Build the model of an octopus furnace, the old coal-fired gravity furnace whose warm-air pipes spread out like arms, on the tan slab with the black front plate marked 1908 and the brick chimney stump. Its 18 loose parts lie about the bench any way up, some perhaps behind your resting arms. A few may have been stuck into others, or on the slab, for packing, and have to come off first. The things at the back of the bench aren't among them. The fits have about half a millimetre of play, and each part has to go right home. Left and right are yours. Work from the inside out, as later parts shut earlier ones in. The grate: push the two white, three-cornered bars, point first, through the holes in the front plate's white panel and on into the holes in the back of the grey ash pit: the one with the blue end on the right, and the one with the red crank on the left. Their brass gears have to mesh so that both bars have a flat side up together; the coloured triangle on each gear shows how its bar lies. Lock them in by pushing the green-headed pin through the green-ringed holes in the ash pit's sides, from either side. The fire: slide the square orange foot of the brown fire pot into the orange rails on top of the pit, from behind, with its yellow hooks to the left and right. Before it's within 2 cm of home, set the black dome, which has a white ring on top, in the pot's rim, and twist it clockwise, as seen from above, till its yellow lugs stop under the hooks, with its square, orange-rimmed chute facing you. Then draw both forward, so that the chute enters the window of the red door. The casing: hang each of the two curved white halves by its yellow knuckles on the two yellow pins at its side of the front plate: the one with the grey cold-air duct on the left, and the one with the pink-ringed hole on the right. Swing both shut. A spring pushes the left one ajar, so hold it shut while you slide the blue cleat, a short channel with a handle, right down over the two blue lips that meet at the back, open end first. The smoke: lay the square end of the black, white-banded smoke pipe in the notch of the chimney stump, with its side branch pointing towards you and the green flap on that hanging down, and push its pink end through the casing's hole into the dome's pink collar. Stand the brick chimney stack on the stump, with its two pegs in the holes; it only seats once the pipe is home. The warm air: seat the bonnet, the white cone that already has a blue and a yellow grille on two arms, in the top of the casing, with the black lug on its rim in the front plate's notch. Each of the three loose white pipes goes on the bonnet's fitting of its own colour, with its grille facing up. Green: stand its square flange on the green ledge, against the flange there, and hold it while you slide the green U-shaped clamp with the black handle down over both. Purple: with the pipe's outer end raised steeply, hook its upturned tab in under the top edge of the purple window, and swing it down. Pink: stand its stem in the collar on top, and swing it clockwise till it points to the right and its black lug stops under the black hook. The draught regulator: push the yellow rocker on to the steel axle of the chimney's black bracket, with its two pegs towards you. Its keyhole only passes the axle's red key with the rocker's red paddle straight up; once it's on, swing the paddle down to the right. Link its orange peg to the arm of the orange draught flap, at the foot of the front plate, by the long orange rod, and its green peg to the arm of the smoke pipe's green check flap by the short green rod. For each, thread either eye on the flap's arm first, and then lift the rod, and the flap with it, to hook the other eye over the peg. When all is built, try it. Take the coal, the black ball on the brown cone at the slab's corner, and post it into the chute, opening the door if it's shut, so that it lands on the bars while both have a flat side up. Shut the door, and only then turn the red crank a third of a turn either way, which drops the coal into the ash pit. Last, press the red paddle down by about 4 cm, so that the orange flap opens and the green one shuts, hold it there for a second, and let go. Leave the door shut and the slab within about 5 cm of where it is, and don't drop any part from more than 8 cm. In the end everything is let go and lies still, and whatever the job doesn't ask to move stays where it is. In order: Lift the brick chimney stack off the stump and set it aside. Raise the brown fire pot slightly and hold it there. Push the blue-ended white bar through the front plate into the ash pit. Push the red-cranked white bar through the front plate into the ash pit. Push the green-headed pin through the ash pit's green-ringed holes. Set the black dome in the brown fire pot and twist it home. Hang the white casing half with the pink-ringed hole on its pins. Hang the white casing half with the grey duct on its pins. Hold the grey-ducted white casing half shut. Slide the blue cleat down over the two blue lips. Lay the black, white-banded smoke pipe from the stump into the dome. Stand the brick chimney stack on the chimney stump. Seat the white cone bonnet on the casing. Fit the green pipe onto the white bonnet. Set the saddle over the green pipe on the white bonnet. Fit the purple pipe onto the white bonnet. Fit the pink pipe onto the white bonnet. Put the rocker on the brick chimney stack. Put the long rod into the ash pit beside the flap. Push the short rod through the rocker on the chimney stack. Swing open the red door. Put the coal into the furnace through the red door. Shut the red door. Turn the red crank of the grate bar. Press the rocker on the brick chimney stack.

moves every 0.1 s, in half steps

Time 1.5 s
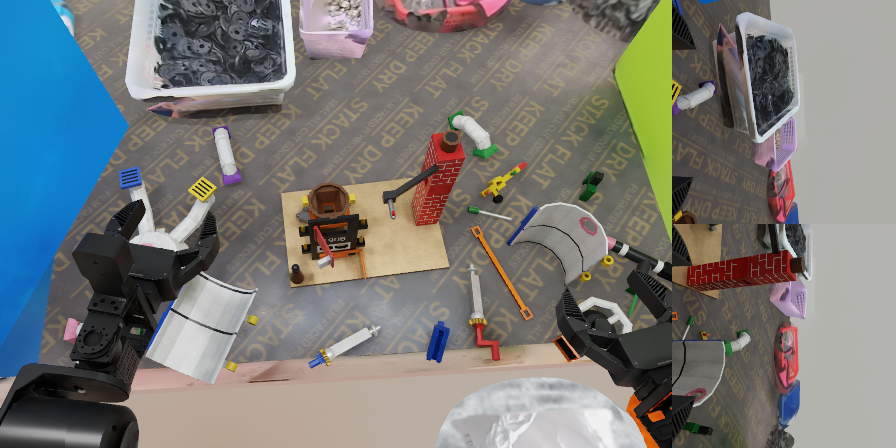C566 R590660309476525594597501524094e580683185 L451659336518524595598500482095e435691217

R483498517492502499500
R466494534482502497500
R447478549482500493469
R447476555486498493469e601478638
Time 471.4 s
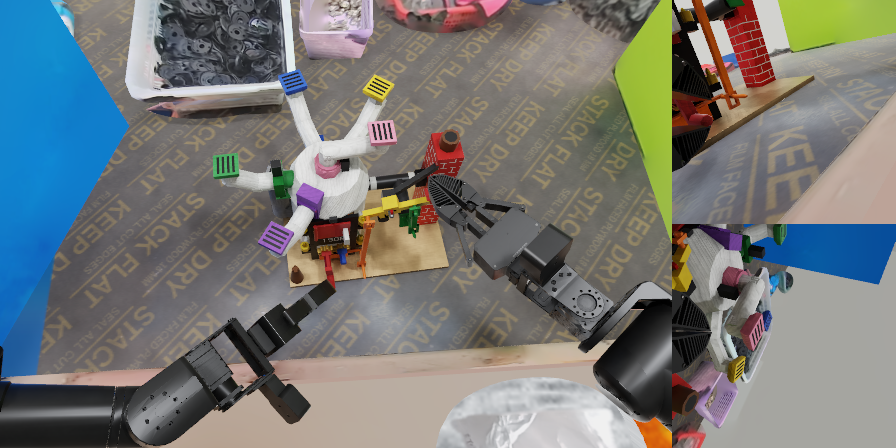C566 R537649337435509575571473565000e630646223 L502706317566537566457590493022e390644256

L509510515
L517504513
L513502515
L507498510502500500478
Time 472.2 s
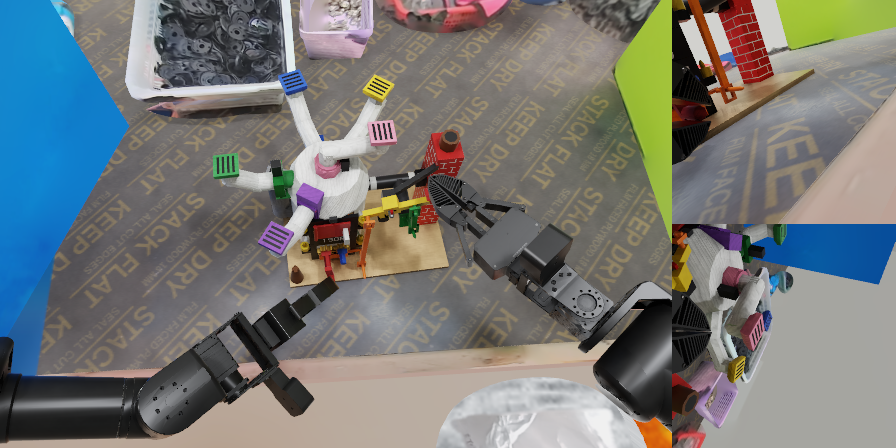C566 R537649337435509575571473565000e630646223 L504709320566537565455589494013e393645258

L504492504502500500488
L500492502499500514490
L496494502498500530490
L494494500496500536490
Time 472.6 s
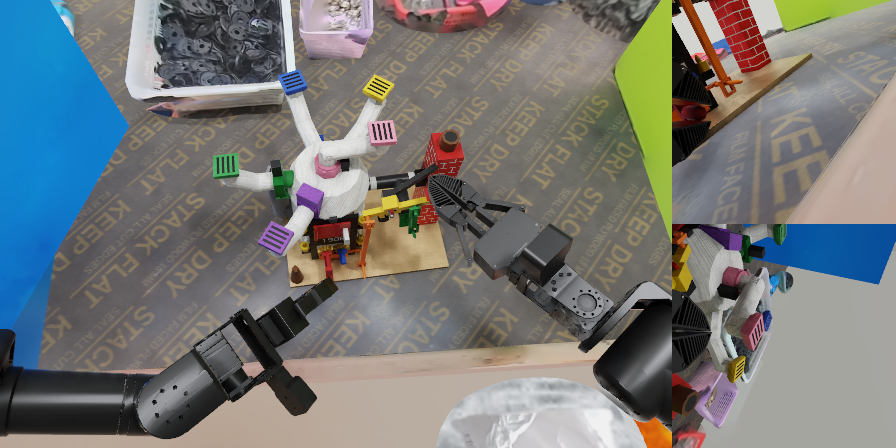C566 R537649337435509575571473565000e630646223 L503709320560548565443582492013e394642261

L494494500496500536490
L494492500496500536490
L494492500496500536490e529460544
L494492502496502536490e533456548
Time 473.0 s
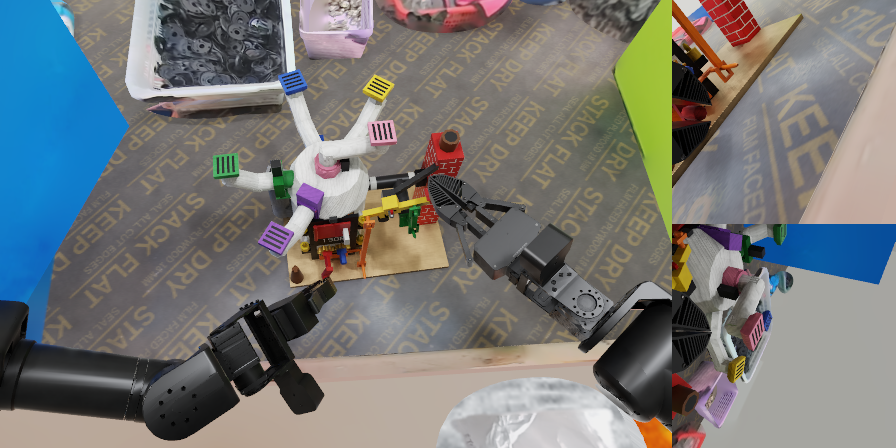C566 R537649337435509575571473565000e630646223 L501708320544564562423563489013e398636268

L494492502496502538490
L494492502498500538490
L494492502498500536490
L494492502496500536490
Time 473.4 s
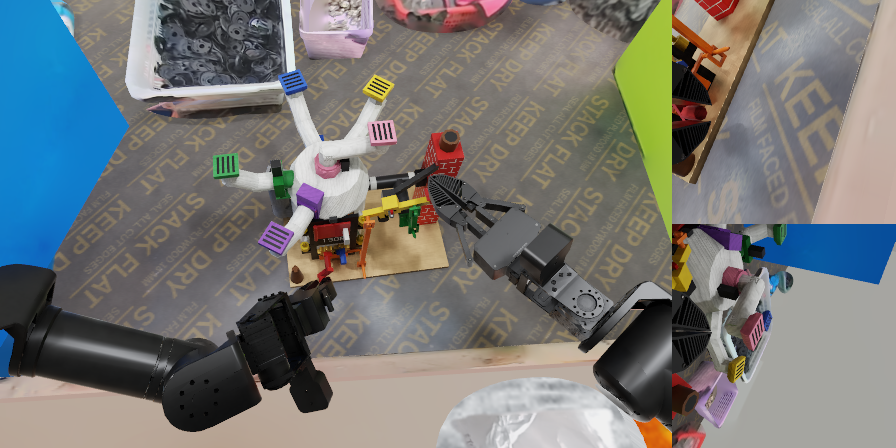C566 R537649337435509575571473565000e630646223 L500708319525576560409540488013e407629277

L494492502496500538490
L494490504496500538490
L494490504496500538490
L494490504496500538490
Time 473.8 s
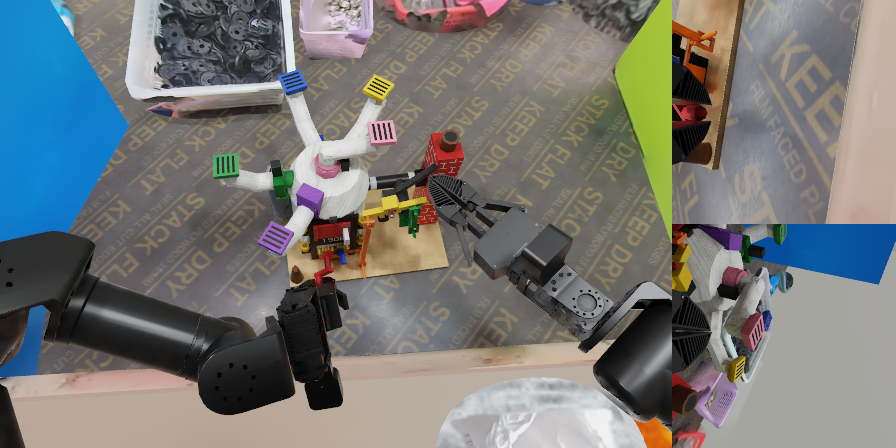C566 R537649337435509575571473565000e630646223 L498706319503582557402513487013e419622284

L494490502496500538490
L496490502496500538490
L496490504496498538490e575466521
L496488504496498538490e577468517
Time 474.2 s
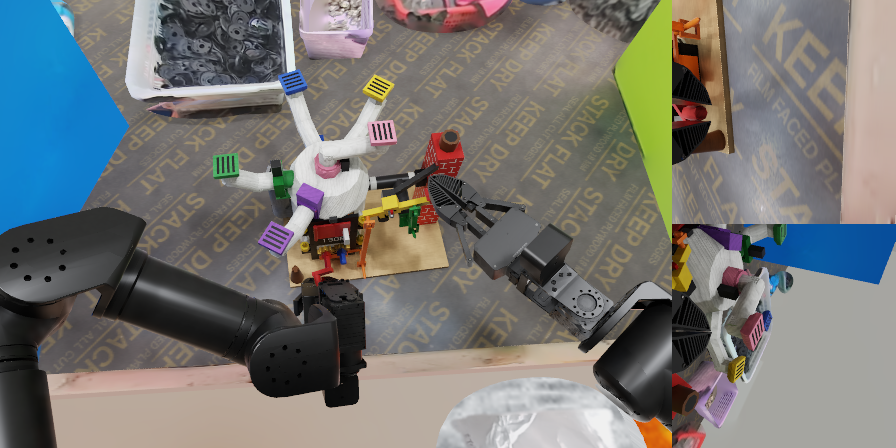C566 R537649337435509575571473565000e630646223 L497705319480582554402485487013e432616288

L494488504496500538490
L496492504497500522490
L498496504501498508490
L498496502502498502514
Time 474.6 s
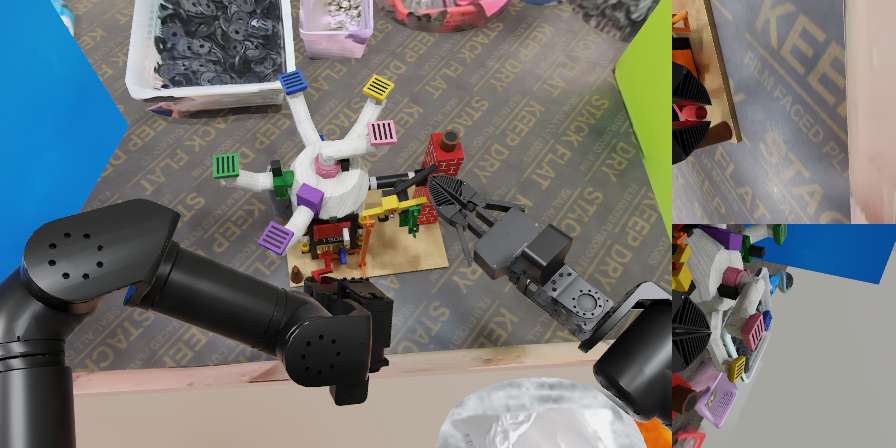C566 R537649337435509575571473565000e630646223 L497704319470579553405472488013e440614290

L498496502502498500510
L498498502500500500508
hold
hold
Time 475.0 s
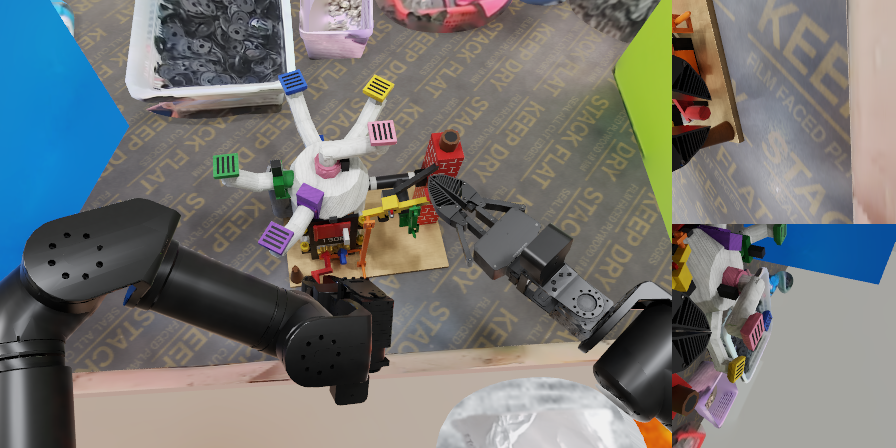C566 R537649337435509575571473565000e630646223 L497704319470579553405472488021e439614289

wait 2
L498500500503498484500
L500500500504500470500
L500504496504502464500
L500504494504502464500
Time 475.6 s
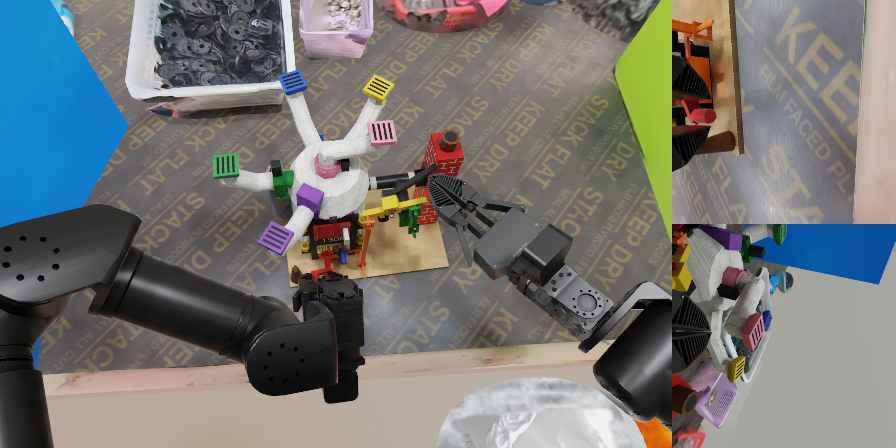C566 R537649337435509575571473565000e630646223 L497703320487582556401493487021e429616287

L498506492502500464500
L498504492502500464500
L498504492504500464500
L498506492504500464500
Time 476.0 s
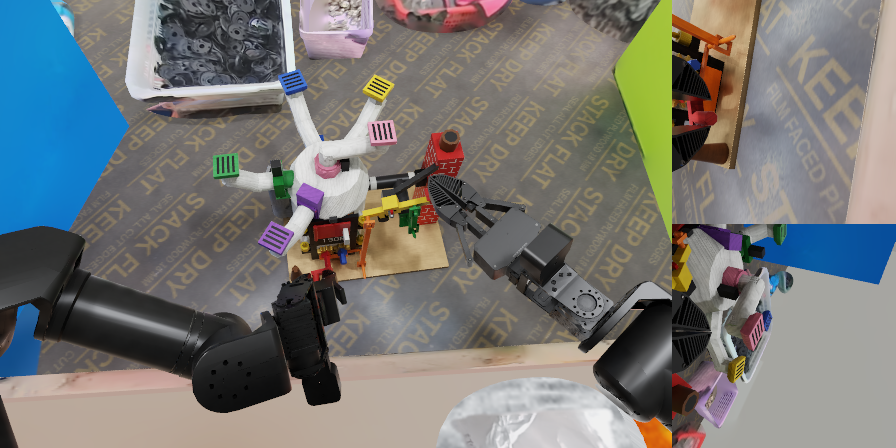C566 R537649337435509575571473565000e630646223 L498703320509580559403521487021e414620282

L499508490502502464500
L498506492502502464500
L498504492504500464500
L499504492504500464500e451524461
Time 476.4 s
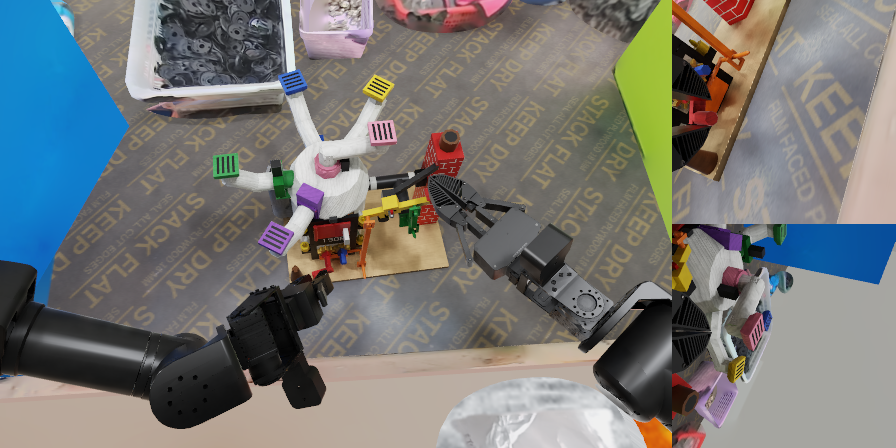C566 R537649337435509575571473565000e630646223 L498703320528574561410543489022e403625275

L499504492501500478478e475510480
L499504492500500494478
L506500496500502500485
L508498496500502500488
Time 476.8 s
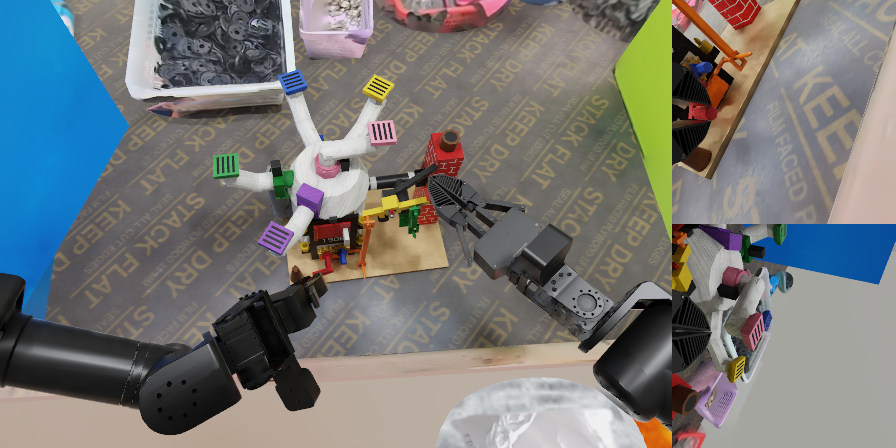C566 R537649337435509575571473565000e630646223 L497704320534571562415551488013e400626272

L506498496500502500488
L506498496500502498488
L506494496499502514490
L504492496496502530490
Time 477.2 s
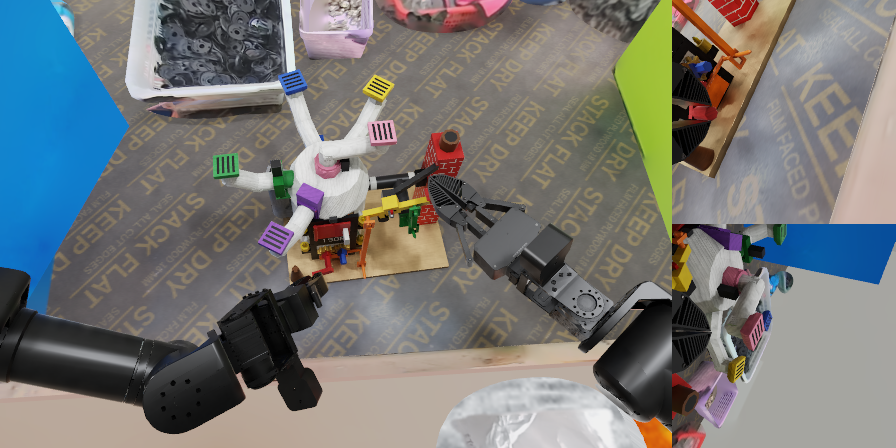C566 R537649337435509575571473565000e630646223 L497703320528574561411544488013e403625274

L504490496494502536490
L504492498494502536490
L504492498496502538490
L504492498496502538490
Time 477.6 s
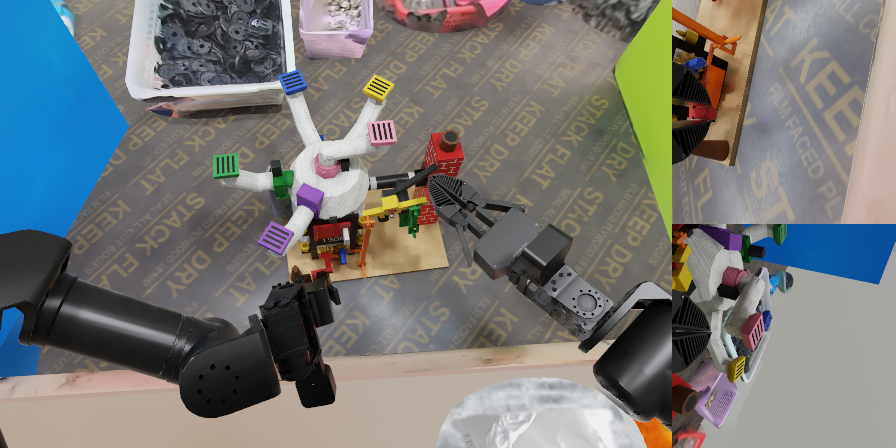C566 R537649337435509575571473565000e630646223 L497702320507581559403519487013e415618282

L504492498494502536490
L504492498494502536490
L504492498494500538490
L504494498494500538490
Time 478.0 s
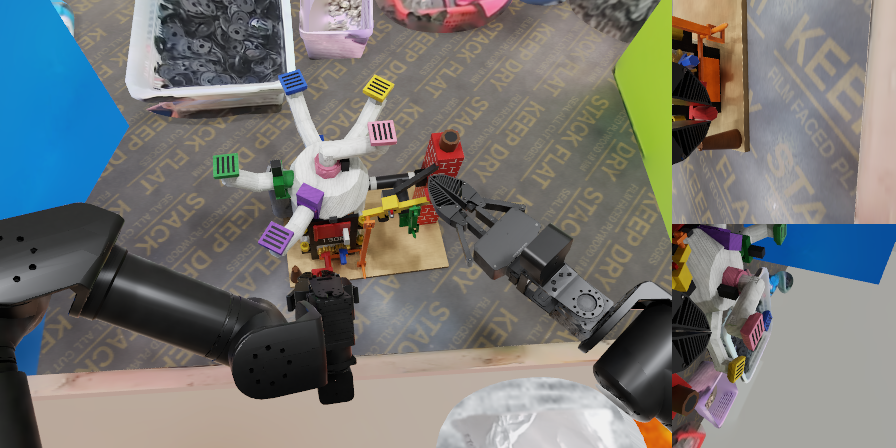C566 R537649337435509575571473565000e630646223 L497700320488582556401495486013e427612287

L504494498494500538490
L504494498494500536490
L502496496495500522490
L500500496498500506490
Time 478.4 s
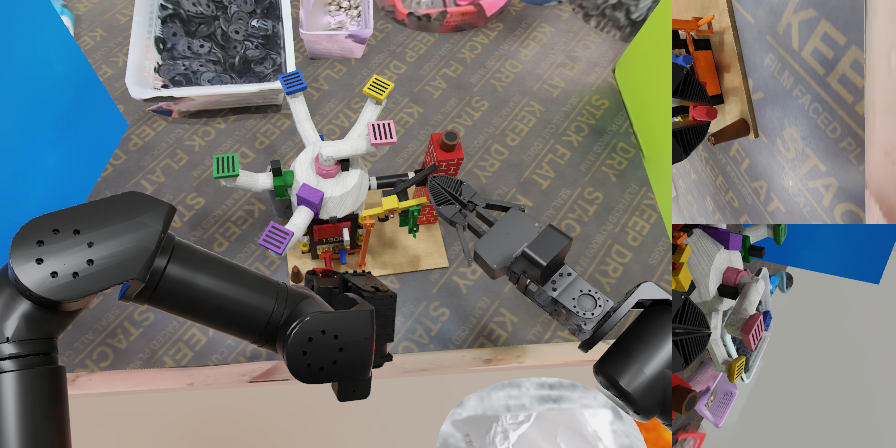C566 R537649337435509575571473565000e630646223 L497699320470579553405473487013e440609289

L500502496498500500514
L500502496498500500510
L498502496498500502508
hold
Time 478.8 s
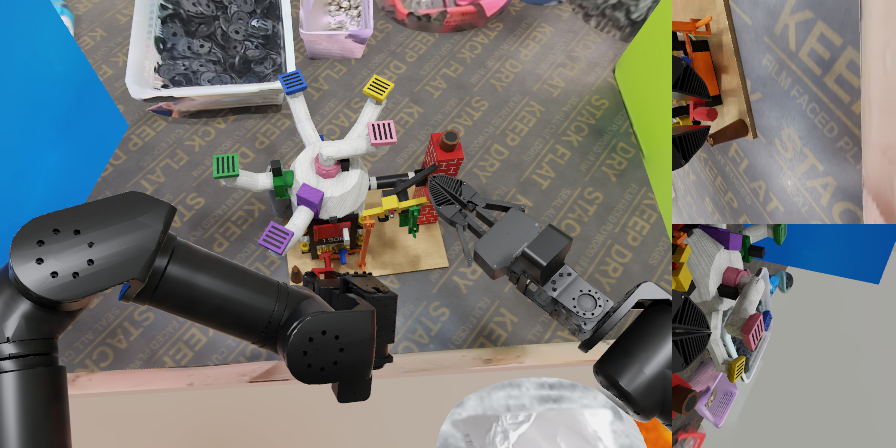C566 R537649337435509575571473565000e630646223 L498699319470579553405472488021e441609289

hold
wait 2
L502494496
L503488492
L509482489
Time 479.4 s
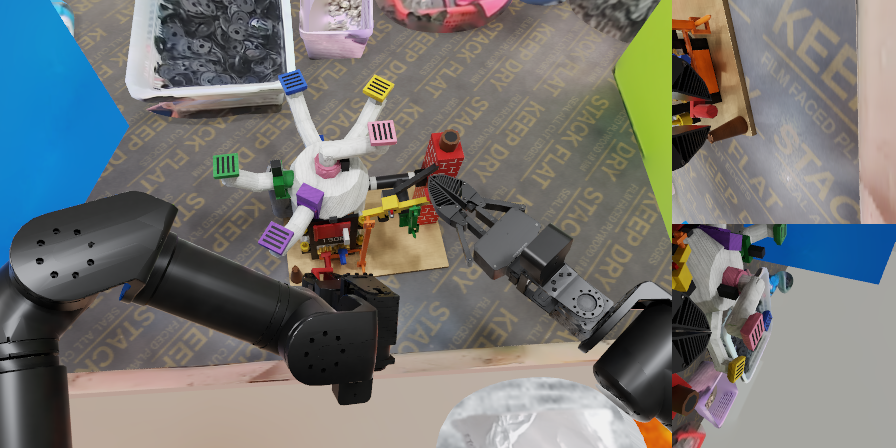C566 R537649337435509575571473565000e630646223 L498698318469579553405471487021e441609289

L509484491
L509484491
L507482492
L509480489
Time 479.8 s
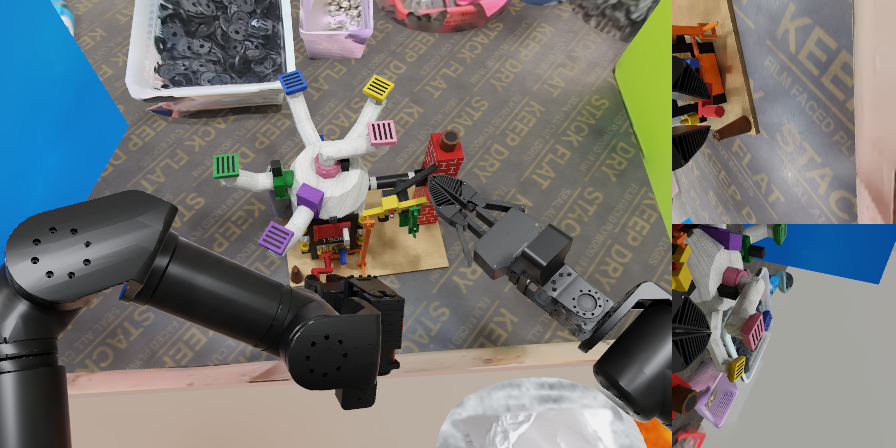C566 R537649337435509575571473565000e630646223 L499695316469579553405471487021e441607289

L509482489
L509482489e510478497
L507486492e510478497
L504492498
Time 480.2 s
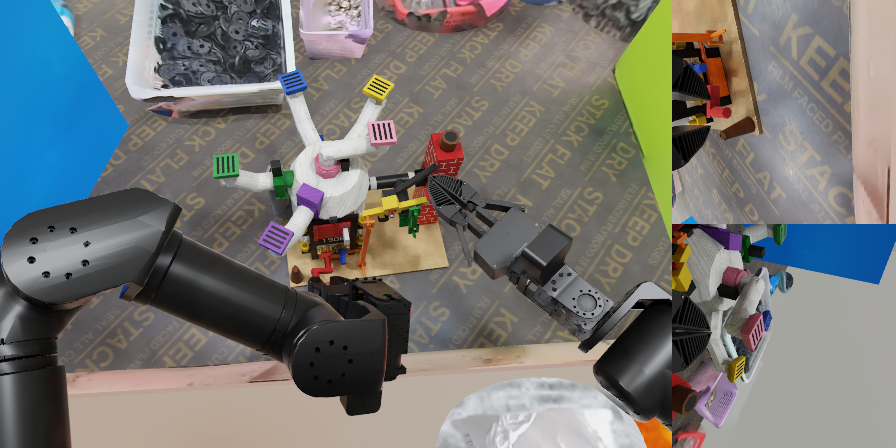C566 R537649337435509575571473565000e630646223 L500692315469579553405472487021e442604289

hold
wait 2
L498502502501500490500
L496508502503500482500
L490514503502498476500
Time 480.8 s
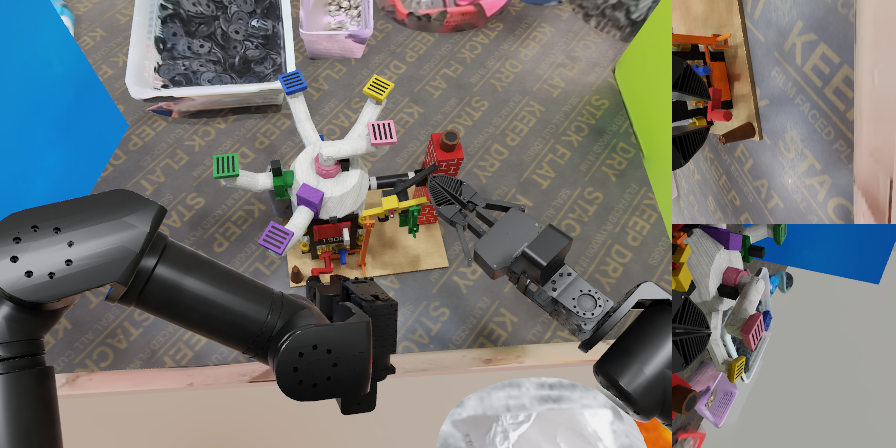C566 R537649337435509575571473565000e630646223 L500693315477581554403481487021e438605288

L490518501502500474500
L488514501503500480500
L488516501503500480500
L492516502502500476500
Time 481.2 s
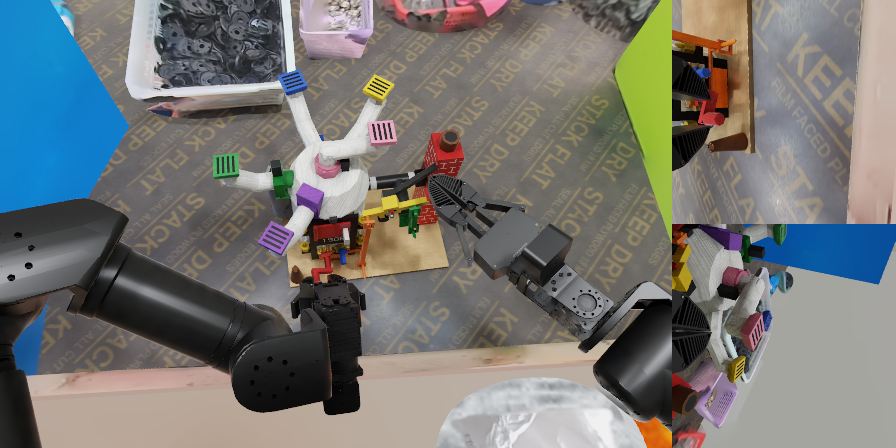C566 R537649337435509575571473565000e630646223 L499696316491582556401498487021e429608287

L488518501501498478500
L492518504499498488500
L495518508500500494500
L497518512
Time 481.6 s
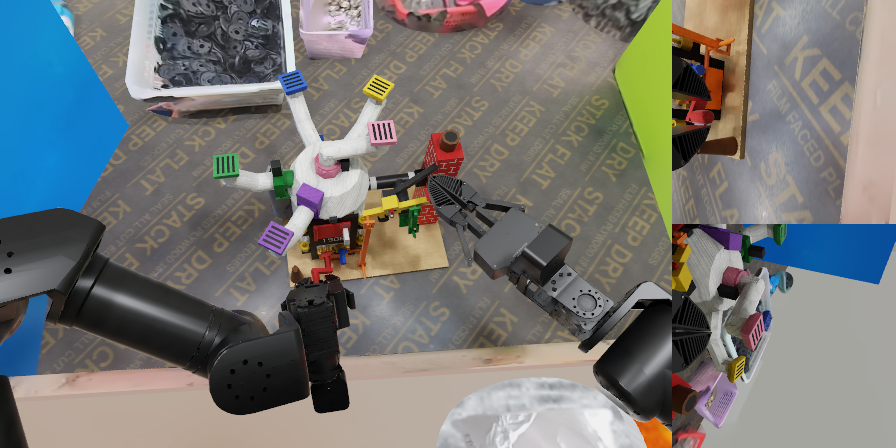C566 R537649337435509575571473565000e630646223 L498699317498582557401506487021e423611286

L495518512500500498500
L497514510
L496508506502498498479
L496504502502498498479
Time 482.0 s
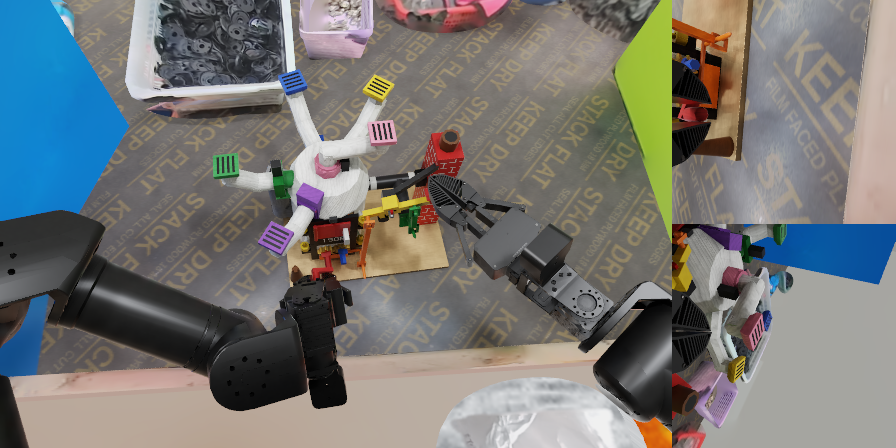C566 R537649337435509575571473565000e630646223 L497701319499582557401508487015e422613286

L498502500500500500485
L500500500500500500488
L500500500500500500488
L502500500500500500488
L502498500497500514490
L502494500496500528490
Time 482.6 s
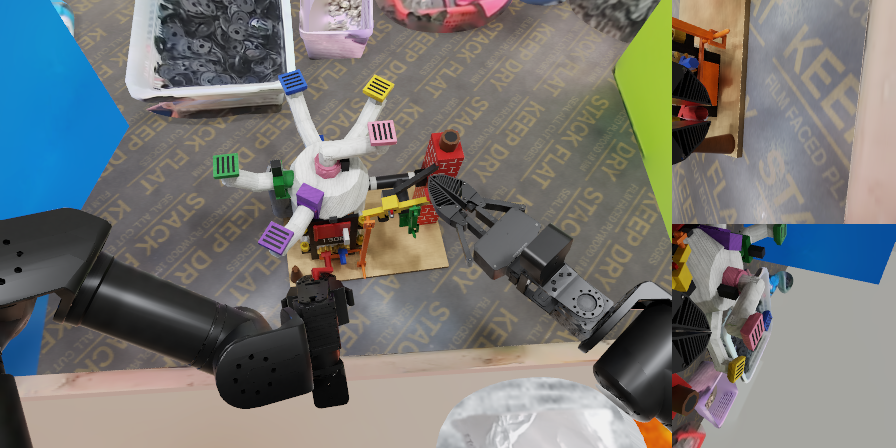C566 R537649337435509575571473565000e630646223 L497701319493582556401501486013e426612286

L504494500494500534490
L504494502496500536490
L504494502496500536490
L504494502494500534490
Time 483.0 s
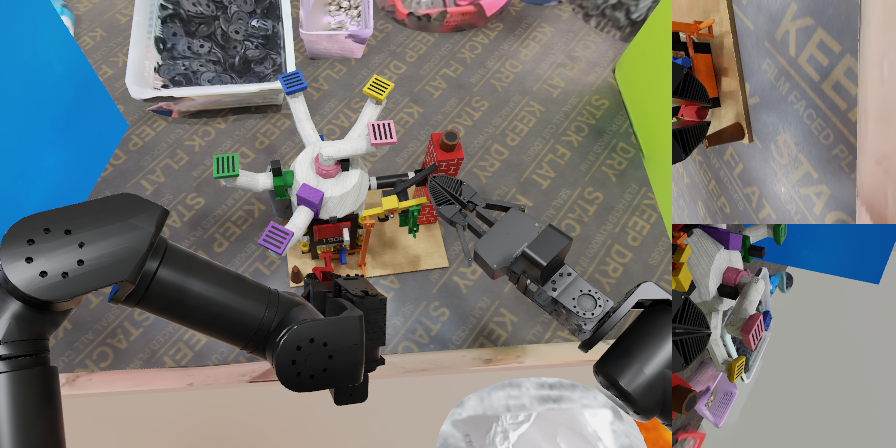C566 R537649337435509575571473565000e630646223 L498700319475580554403479486013e439608289

L502498502497500520490
L502500502498500506490
L500502500500500500514
L500502500500500500510
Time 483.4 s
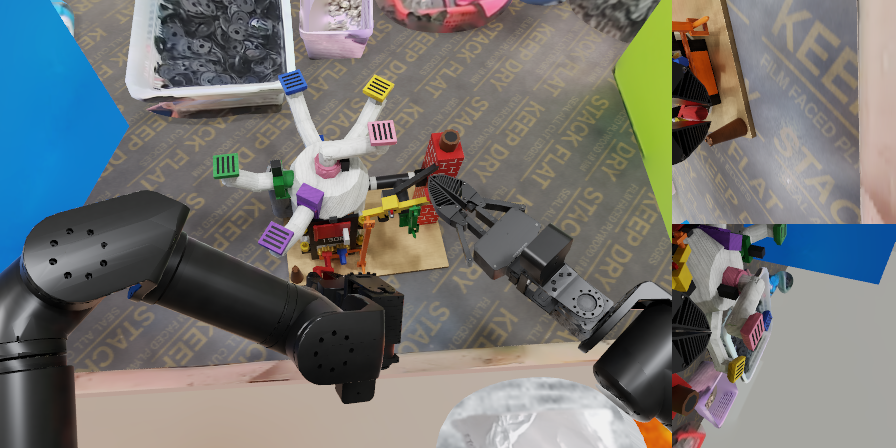C566 R537649337435509575571473565000e630646223 L498699319468579552406470487013e444608289

L500500500500500500508
hold
hold
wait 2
L502494496
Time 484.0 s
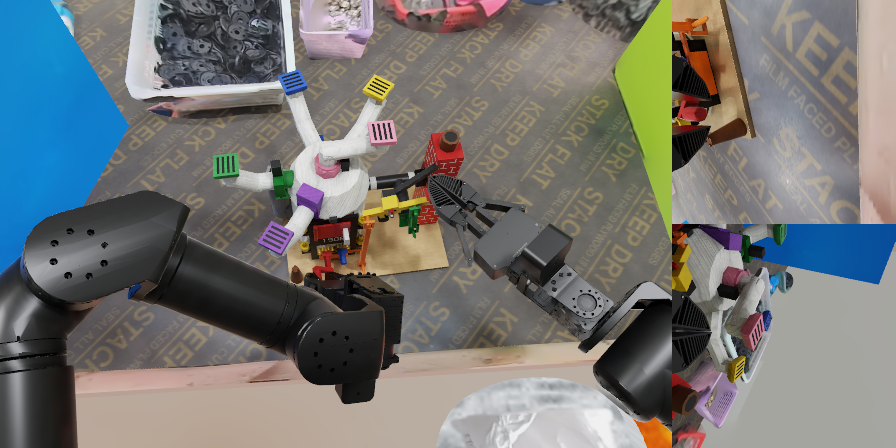C566 R537649337435509575571473565000e630646223 L498699319468579552406470487021e444607289

L505488492
L509484489
L507486492
L505486492
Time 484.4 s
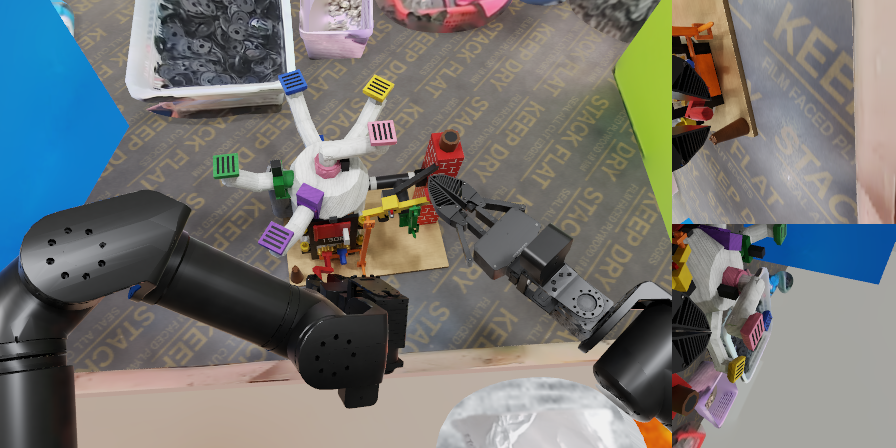C566 R537649337435509575571473565000e630646223 L499697317467579552406470487021e444606289

L507484490
L509482489
L509482489
L507482490
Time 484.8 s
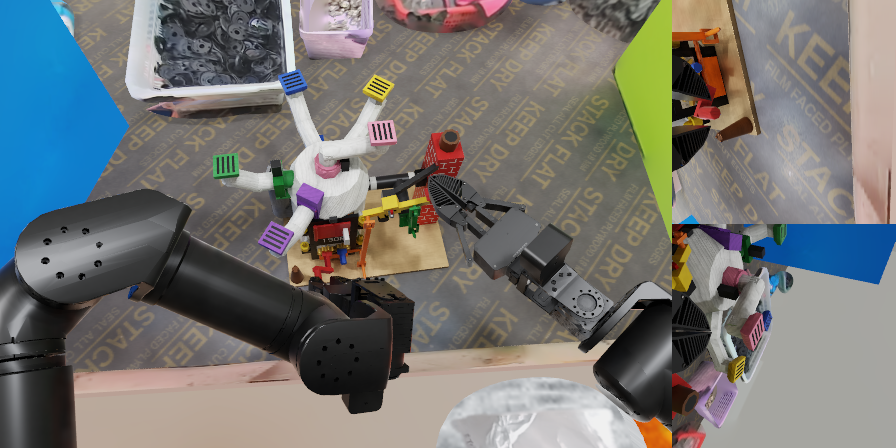C566 R537649337435509575571473565000e630646223 L500694315467579552406470487021e445605289

L505488492
L504494496
hold
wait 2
R502506500
